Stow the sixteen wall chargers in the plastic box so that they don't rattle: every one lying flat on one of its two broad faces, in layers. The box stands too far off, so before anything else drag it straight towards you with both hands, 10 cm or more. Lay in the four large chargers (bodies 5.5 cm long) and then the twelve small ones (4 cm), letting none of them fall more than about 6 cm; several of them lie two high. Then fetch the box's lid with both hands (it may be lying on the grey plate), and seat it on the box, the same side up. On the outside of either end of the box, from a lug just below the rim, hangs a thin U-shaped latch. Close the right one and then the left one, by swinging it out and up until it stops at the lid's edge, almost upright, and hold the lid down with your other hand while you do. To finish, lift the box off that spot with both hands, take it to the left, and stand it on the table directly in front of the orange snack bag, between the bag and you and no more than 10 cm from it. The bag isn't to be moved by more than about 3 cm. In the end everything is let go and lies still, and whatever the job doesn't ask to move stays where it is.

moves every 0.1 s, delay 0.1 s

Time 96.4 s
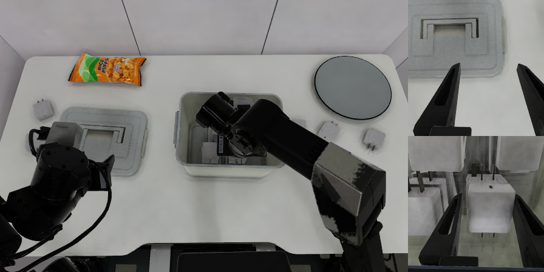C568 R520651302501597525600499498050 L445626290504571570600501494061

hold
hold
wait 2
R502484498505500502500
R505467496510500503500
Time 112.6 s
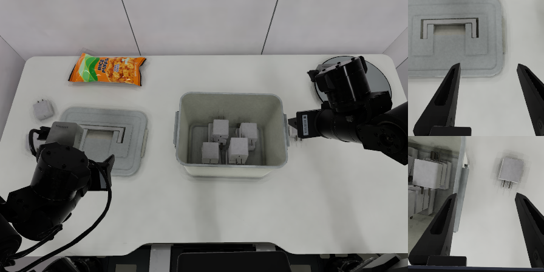C568 R556627312488586549599505516061 L445626290504571570600501494061

R526555513499499497500
R515552511498500498500
R506543508498500498500
R503536507
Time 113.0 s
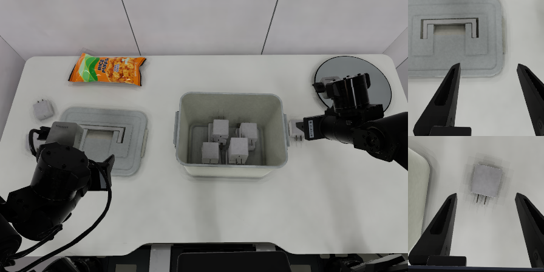C568 R565647318490586550598501518061 L445626290504571570600501494061

R501520503
R501508500
hold
hold
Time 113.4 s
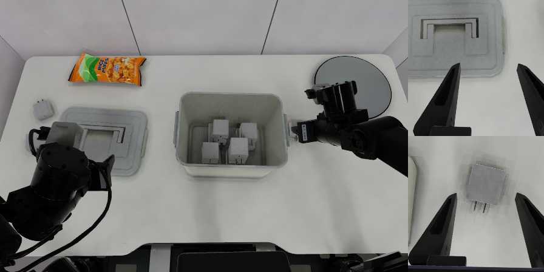C568 R565654319491587548598501518061 L445626290504571570600501494061

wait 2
R500510505501509500500
R499521510500519500500
R497527508499515500500
R497527506499508499500
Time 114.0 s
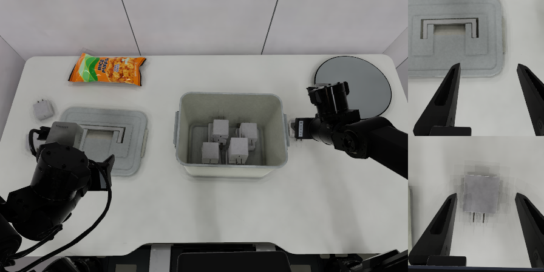C568 R566658322498586551600501501061 L445626290504571570600501494061

R499515502499504499463
R498506500499501500463
R499501500500500500477
R499500500500500500484
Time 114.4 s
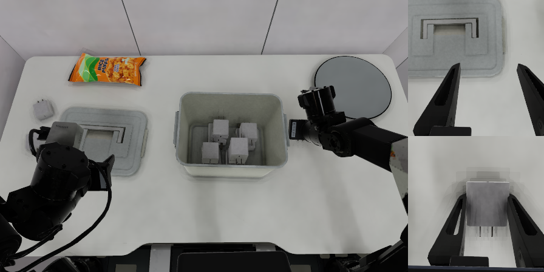C568 R566663323502587550600500496041 L445626290504571570600501494061

R499501500500500500484
R499501499500500500484
hold
hold
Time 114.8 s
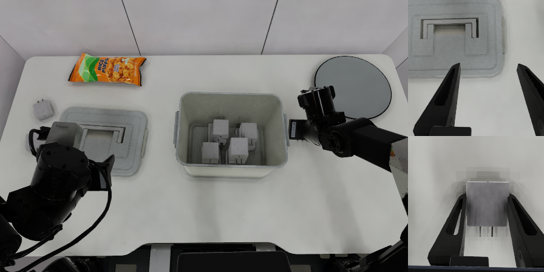C568 R566663323502587550600500496041 L445626290504571570600501494061

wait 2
R499485496501499501490
R498470492
R496449489504498502490
R492434491507496503490
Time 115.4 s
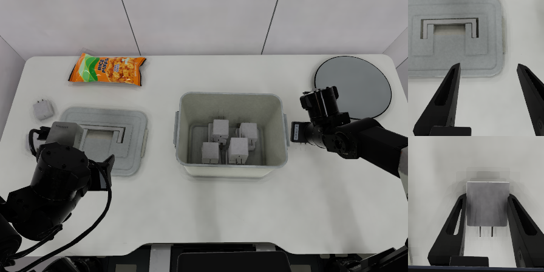C568 R566658319502588548600499497041 L445626290504571570600501494061

R486428489507494504490
R480427488507493504490
R464436493507490504490
R451445498506488504490
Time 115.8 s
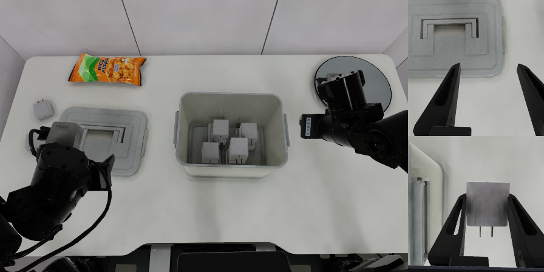C568 R560633314494585553600503505041 L445626290504571570600501494061

R439472503501487501490
R433495507498487498490
R443521506494490496490
R456534503492494496490
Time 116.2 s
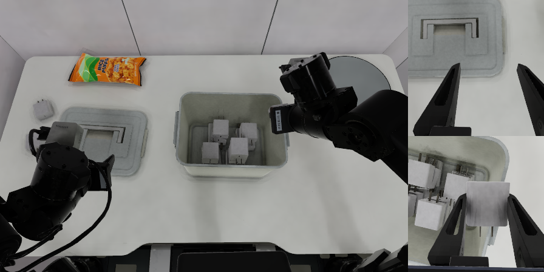C568 R538625313485585551598504521041 L445626290504571570600501494061

R474537502493497496490
R485534504495499497490
R493526503497501498490
R497522503497501498490
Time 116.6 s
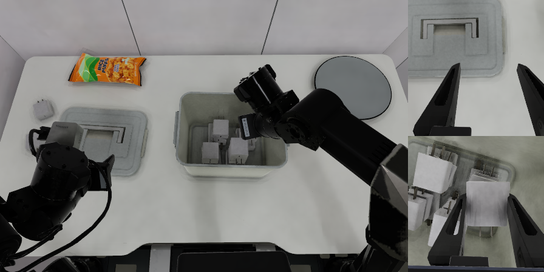C568 R528638314488590543597501524041 L445626290504571570600501494061

R499511502499500499514
R500503502500500500510
R501501501500500500507
hold
